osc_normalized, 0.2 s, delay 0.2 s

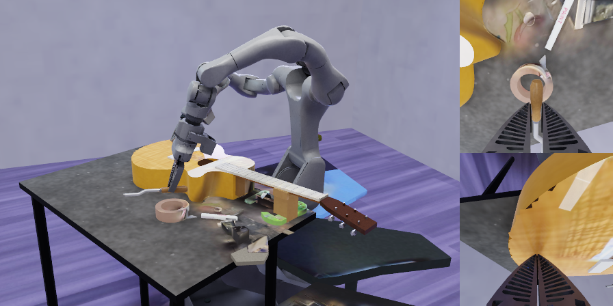R 487 -248 114, 69 20 -70, -28 96 0, 0. L 613 246 118, 31 -12 -94, 14 99 -8, 20. Camera 942 1755 796, -31 -89 -34, -94 33 0

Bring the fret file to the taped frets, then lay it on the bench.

[0.003, 0.000, 0.000, 0.000, 0.000, 0.000, 1.00, 0.007, 0.184, -0.071, 0.048, 0.027, 0.013, 1.00]
